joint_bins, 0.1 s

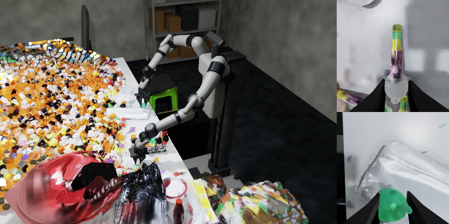R joints -57 66 -76 -101 7 11 -46, 397 -244 80, 7 26 -96, 99 5 9, 31. L joints -48 21 -45 -43 -25 4 -61, 579 228 17, 9 -9 -99, -100 3 -9, 26. Camera 868 1480 1242, -30 -77 -56, -93 36 0

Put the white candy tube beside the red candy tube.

127 125 126 123 126 133 129 0 128 128 128 128 128 128 128 0
